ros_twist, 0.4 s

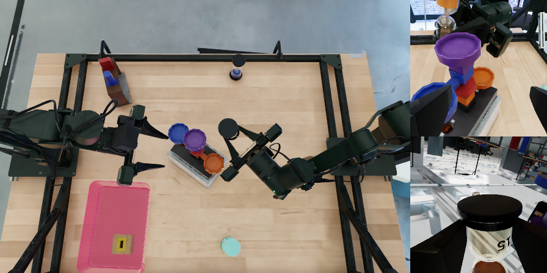R 12 -70 237, 74 67 9, -63 73 -27, 35. L -44 100 256, -9 -91 -41, -99 10 0, 67. Camera -226 -8 932, 31 0 -95, 0 -100 -1

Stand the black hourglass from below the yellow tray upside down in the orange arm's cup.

right_twist: {linear: {x: -0.137, y: 0.051, z: -0.095}, angular: {x: 0.28, y: 0.44, z: 0.45}}
right_gripper: {position: 0.000}
left_twist: {linear: {x: 0.000, y: 0.000, z: 0.000}, angular: {x: 0.00, y: 0.00, z: 0.00}}
left_gripper: {position: 0.067}
